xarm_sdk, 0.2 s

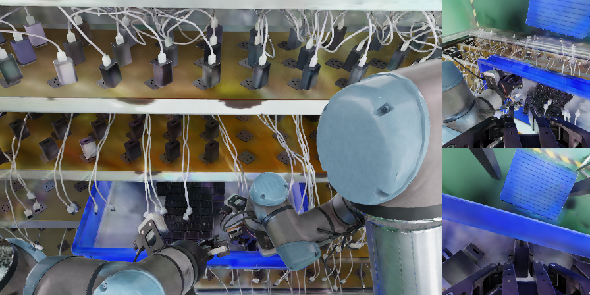R 376 -87 -190, 16 6 -99, -25 97 2, 25. L 243 22 40, 66 -31 -68, 0 91 -41, 28. Camera -110 6 661, 71 -2 -70, -1 -100 1
right.set_servo_cartesian([375.7, -87.2, -190.4, 179.1, 9.8, -165.6])
right.set_gripper_position(241)
left.set_servo_cartesian([243.2, 21.9, 39.9, -148.9, 37.3, -160.0])
left.set_gripper_position(270)

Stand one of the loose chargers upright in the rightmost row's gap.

right.set_servo_cartesian([373.0, -86.0, -171.8, 171.0, 9.7, -177.9])
right.set_gripper_position(1)
left.set_servo_cartesian([254.0, 15.9, 24.8, -147.3, 37.4, -159.0])
left.set_gripper_position(271)
